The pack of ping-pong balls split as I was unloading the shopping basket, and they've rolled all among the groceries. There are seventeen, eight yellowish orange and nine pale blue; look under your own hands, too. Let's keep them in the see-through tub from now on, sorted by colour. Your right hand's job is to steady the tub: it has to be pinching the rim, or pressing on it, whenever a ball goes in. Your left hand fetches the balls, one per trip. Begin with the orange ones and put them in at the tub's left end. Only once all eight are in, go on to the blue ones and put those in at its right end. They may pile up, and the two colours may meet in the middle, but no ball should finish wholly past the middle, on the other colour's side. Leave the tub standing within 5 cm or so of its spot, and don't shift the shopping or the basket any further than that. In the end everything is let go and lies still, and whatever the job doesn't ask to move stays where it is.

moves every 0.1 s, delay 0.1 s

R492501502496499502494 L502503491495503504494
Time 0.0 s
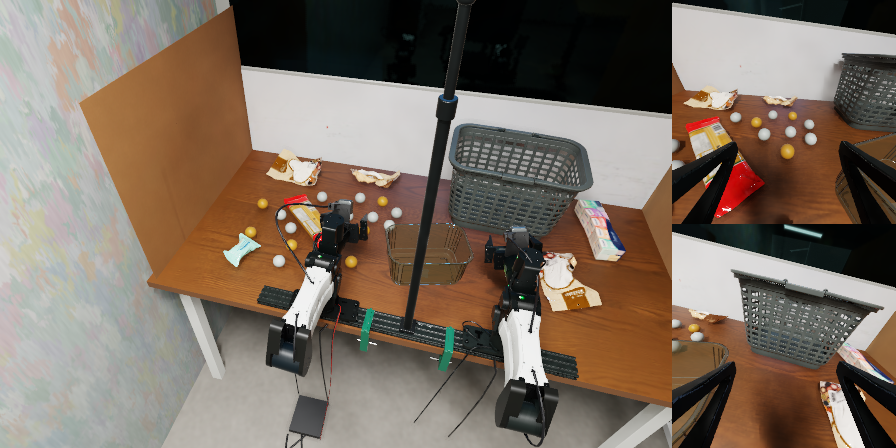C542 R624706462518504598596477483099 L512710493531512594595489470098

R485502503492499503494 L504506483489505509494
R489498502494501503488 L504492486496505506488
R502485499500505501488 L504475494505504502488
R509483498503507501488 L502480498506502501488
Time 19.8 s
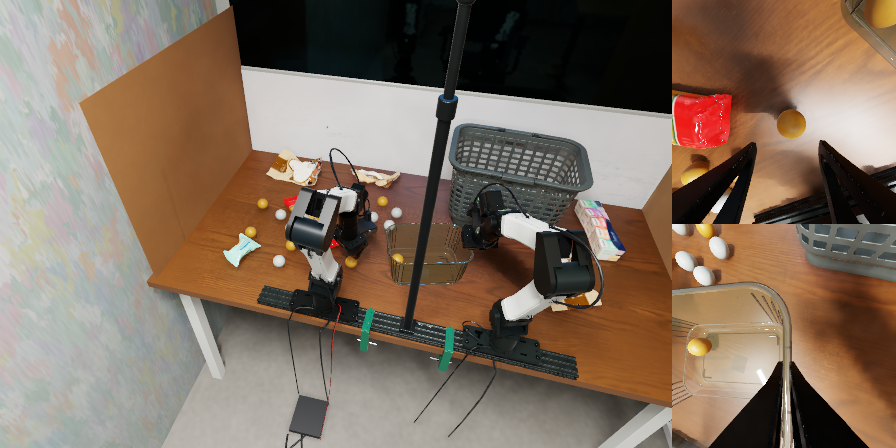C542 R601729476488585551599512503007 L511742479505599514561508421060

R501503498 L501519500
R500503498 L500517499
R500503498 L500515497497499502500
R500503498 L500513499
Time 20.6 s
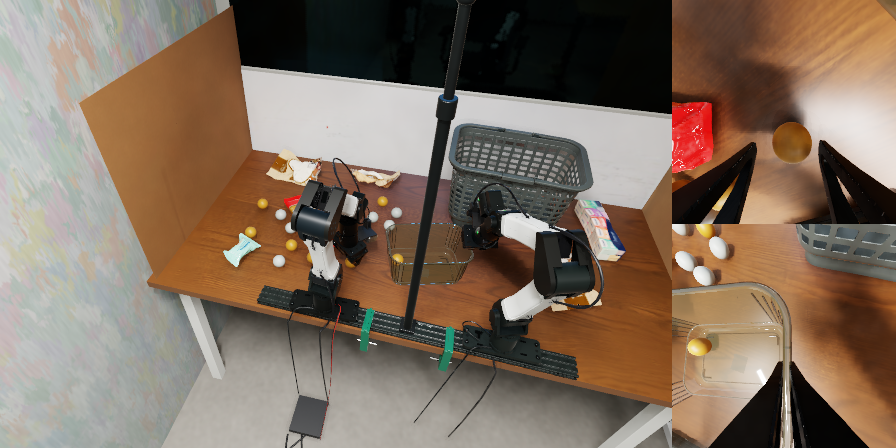C542 R601729476488585551599512503007 L511750480505599513561508421060

R501503498 L500511498
R500503498 L500510498
R500503498 L499508498
R500503498 L499505498
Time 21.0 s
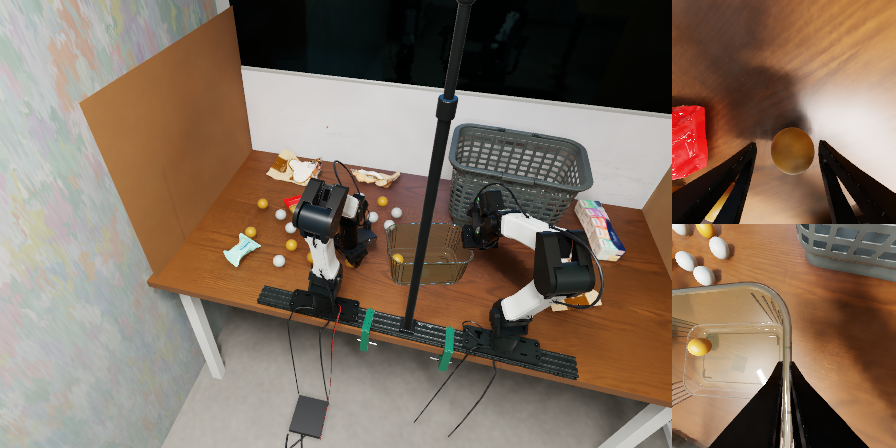C542 R601729476488585551599512503007 L512752480505599513561508421060

R500503498 L500504498
R500503498 L500503498
R500503498 L500504498499499501494
R501503498 L500504498499499501494
R501503498 L499503498499499501488
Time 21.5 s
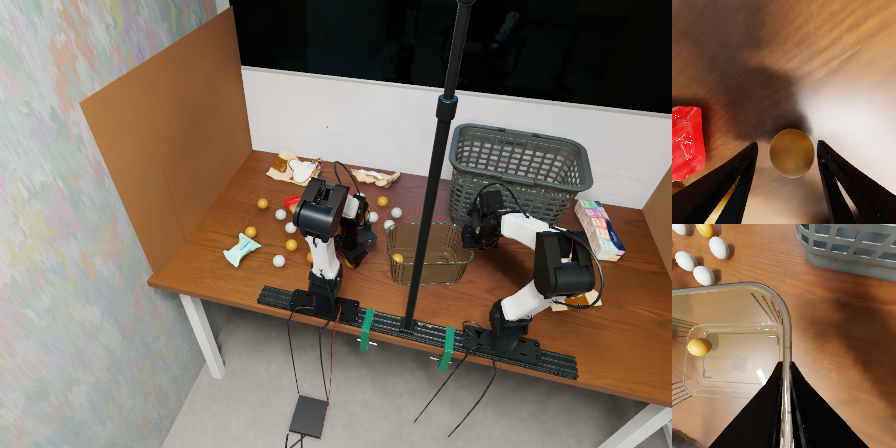C542 R601729476488585551599512503007 L512753480505599513561507421057

R500503498 L499502499499499501488
R500503498 L499501500500499501488
R500503498 L499501500500500501488
R500503498 L499500500500500500488
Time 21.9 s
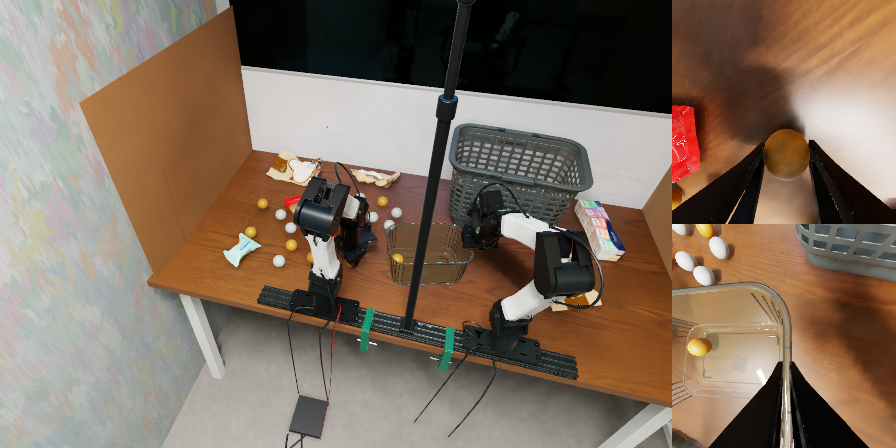C542 R601729476488585551599512503007 L512754479504599511561507421038

R500503498 L499500500500500500488
R500503498 L500500500500500500488
R500503498 L500500500500500500494
R500503498 L500500500500500500494
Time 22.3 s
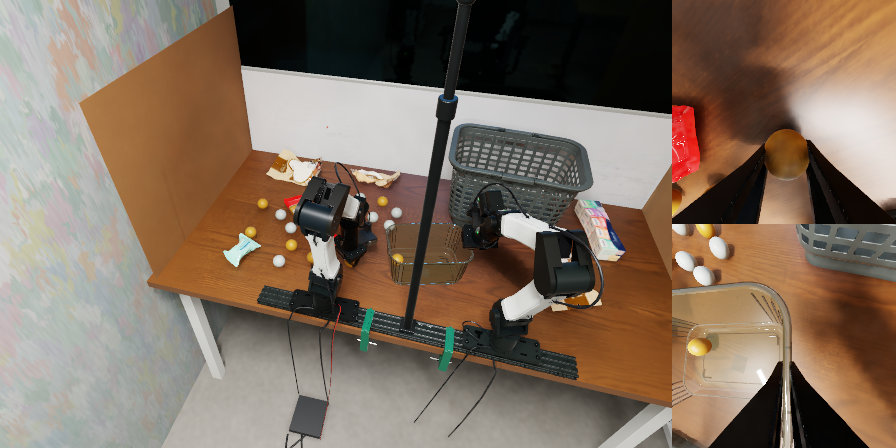C542 R601729476488585551599512503007 L512754479504599511561507421034

R500503498 L500500500500500500494
R501503498 L500500500500500500504
R501503498
R500503498
R500503498 L500483500
R500503498 L501466500
R500503498 L506444504503500499500
